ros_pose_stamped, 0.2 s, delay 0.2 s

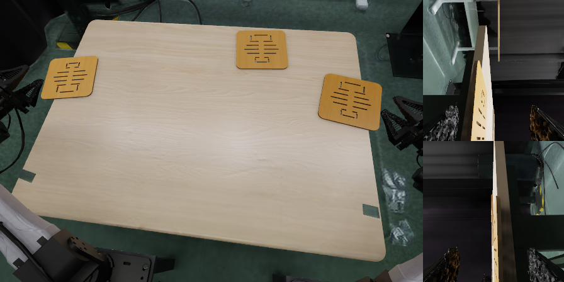R 431 -372 9, 79 61 -3, -3 -1 -100, 55. L 433 560 23, 90 -43 -2, 0 -4 100, 57. Camera 55 -12 547, 41 10 -91, 13 -99 -5
right_pose: {position: {x: 0.4312, y: -0.3717, z: 0.0086}, orientation: {x: -0.641, y: 0.322, z: -0.304, w: 0.627}}
right_gripper: {position: 0.0552}
left_pose: {position: {x: 0.4327, y: 0.5604, z: 0.0232}, orientation: {x: 0.610, y: 0.371, z: 0.385, w: 0.585}}
left_gripper: {position: 0.0567}

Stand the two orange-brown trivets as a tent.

right_pose: {position: {x: 0.4432, y: -0.3526, z: 0.0060}, orientation: {x: -0.646, y: 0.302, z: -0.298, w: 0.634}}
right_gripper: {position: 0.0548}
left_pose: {position: {x: 0.4485, y: 0.5411, z: 0.0041}, orientation: {x: 0.610, y: 0.372, z: 0.360, w: 0.600}}
left_gripper: {position: 0.0554}
